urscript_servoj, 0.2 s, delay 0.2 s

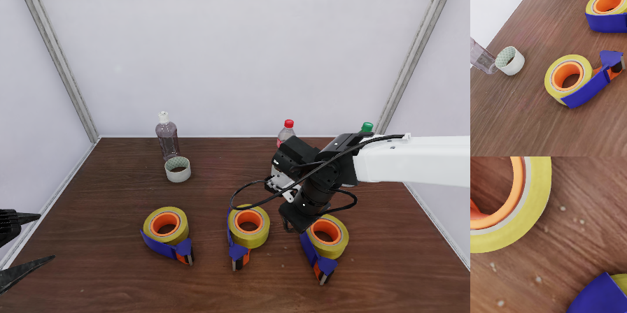R joints 46 103 76 -51 0 6, 261 -130 86, 16 14 -98, 64 -77 -1, 33. L joints -3 14 42 -62 30 51, 130 313 235, 70 -52 -49, -72 -52 -47, 70. Camera -80 6 575, 77 0 -63, 0 -100 0
servoj([0.8062, 1.7970, 1.3276, -0.8825, 0.0077, 0.1122]) # right
rq_move(164) # right
servoj([-0.0444, 0.2513, 0.7399, -1.0895, 0.5177, 0.8884]) # left
rq_move(64) # left

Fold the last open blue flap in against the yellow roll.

servoj([0.5546, 1.3256, 1.0358, -0.8925, 0.0773, 0.1407]) # right
rq_move(161) # right
rq_move(62) # left
